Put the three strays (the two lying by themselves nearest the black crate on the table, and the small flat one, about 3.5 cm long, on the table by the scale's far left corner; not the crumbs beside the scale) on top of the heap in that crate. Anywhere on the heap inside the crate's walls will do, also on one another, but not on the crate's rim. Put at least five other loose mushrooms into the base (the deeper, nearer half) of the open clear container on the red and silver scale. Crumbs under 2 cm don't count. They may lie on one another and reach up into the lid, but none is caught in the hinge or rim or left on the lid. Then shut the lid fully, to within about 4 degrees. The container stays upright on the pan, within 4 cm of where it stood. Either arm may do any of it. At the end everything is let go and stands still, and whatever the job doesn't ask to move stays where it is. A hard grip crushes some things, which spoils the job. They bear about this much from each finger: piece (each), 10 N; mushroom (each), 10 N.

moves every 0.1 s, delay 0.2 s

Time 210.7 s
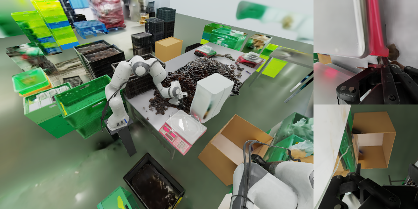C548 R620651286537588530440498580087e511609183 L566743442531586460448551569000e464608445

hold
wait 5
L501503498498497504500
L501505495495493508500
L502506494494491509500
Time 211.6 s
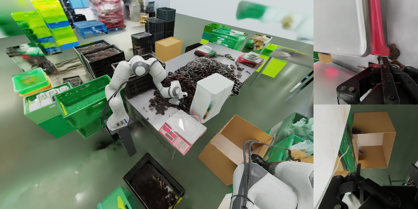C548 R620651286537588530440498580087e511609183 L566742442531586460447551568000e464608445

L504507495493492509500
L505509495495495506500
L504512495496497504500
L504513495498499502500
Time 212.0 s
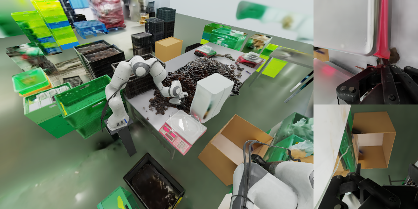C548 R620651286537588530440498580087e511609183 L565742441527587458438549561000e464608444

L504514495
L504514496
L504515496
L504514496
